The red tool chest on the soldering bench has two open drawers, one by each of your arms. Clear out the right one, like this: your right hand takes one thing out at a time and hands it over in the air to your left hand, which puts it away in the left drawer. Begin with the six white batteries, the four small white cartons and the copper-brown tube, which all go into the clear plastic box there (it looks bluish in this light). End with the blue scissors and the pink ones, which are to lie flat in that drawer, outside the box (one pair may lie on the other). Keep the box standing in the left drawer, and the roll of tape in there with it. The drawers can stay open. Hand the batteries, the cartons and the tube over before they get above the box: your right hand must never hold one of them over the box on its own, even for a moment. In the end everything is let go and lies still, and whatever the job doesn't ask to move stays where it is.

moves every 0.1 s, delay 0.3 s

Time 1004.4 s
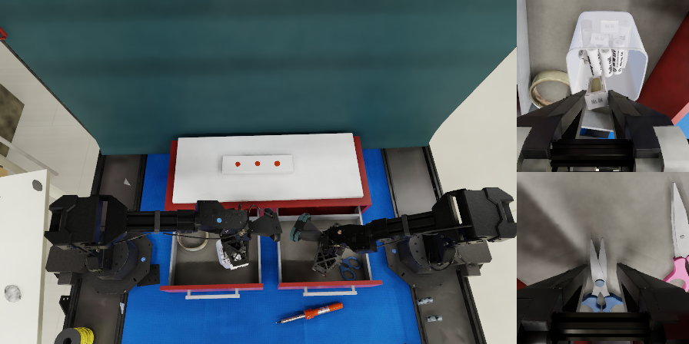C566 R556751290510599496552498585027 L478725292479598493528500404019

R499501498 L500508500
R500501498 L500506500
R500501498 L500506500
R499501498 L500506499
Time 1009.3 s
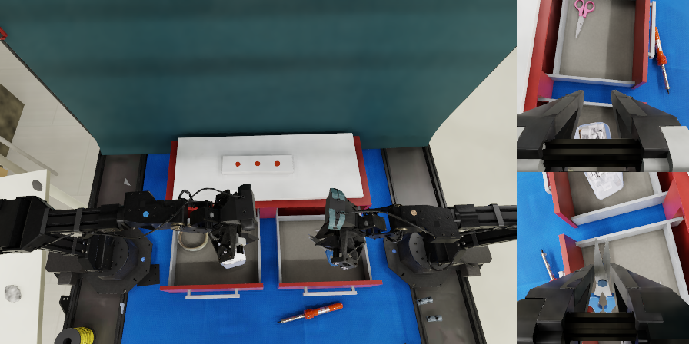C566 R535690289434575497517518597014 L501679292569572502510493401026

R479435499508496526490 L517463493503503477500
R480435499508496526490 L517463494503502477500
R480434499508497526490 L516463493503502477500
R481434499508497526490 L516463493503502477500
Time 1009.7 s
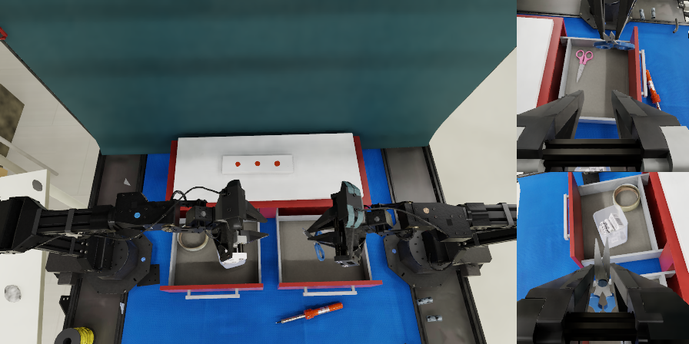C566 R528673289417556498507514599014 L506668292585553503506495400026

R481435499508498525490 L516463493502502477500
R480436499508498525490 L516463493503501477500
R486455499506499517490 L511477494502501486500
R493473499503500510490 L507491493501502494500
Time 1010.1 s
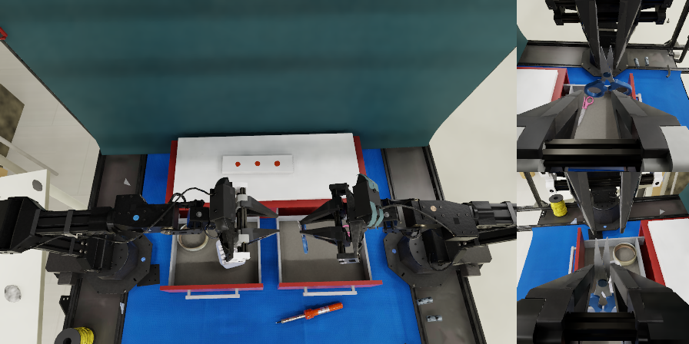C566 R522655289405531499501506600014 L512656291596529504504498400026

R497485499501500505490 L504498495
R498488498500499503490 L504498496
R498489499 L503499496
R499488499500500503490 L503499497
